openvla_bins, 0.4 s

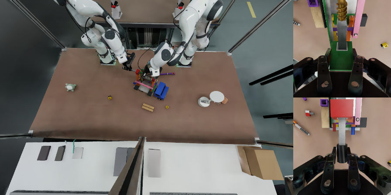R -166 -283 909, 20 34 92, -42 88 -23, 24. L -35 -229 878, -43 10 90, -43 85 -30, 40. Camera 1053, 0 -31 -95

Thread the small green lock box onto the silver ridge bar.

128 127 127 111 120 131 0 128 129 129 128 128 128 1
